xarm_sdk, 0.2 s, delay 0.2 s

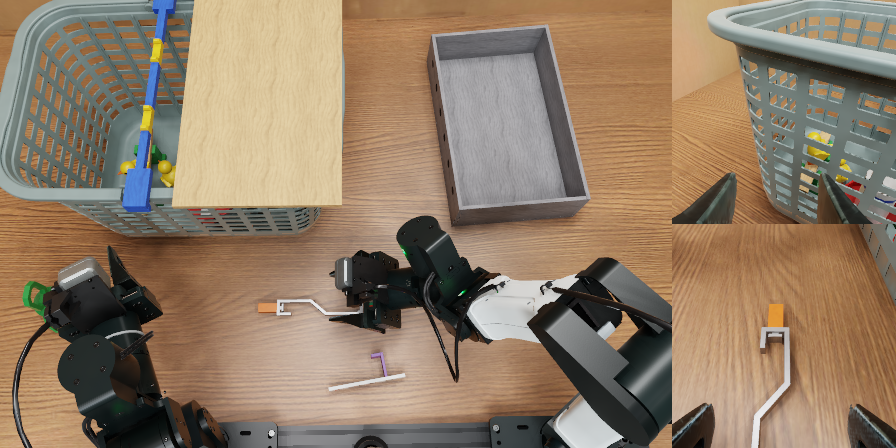R 208 60 58, 2 87 -49, 100 -2 2, 64. L 221 352 225, 89 41 -17, 42 -91 2, 38. Camera 21 35 895, 34 3 -94, -2 -100 -4
right.set_servo_cartesian([208.4, 59.8, 58.2, 177.9, -60.6, 91.0])
right.set_gripper_position(576)
left.set_servo_cartesian([220.8, 352.3, 225.1, 171.7, -80.1, 33.2])
left.set_gripper_position(339)

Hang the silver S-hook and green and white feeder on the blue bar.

right.set_servo_cartesian([205.3, 62.0, 50.3, 180.0, -59.7, 88.7])
right.set_gripper_position(585)
left.set_servo_cartesian([220.7, 352.5, 225.2, 171.7, -80.1, 33.2])
left.set_gripper_position(346)
